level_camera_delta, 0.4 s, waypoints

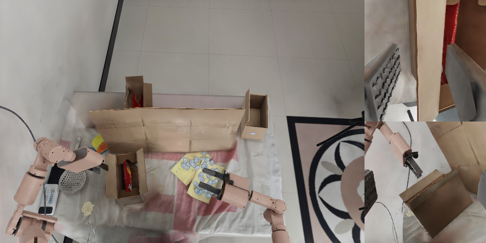R 92 1144 383, -94 -11 34, 25 49 84, 82. L -354 1204 443, 41 91 7, 90 -41 15, 35. Camera 1398, 0 87 49, 100 0 0

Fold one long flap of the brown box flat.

R500500500500500500499 L508520502500500500501
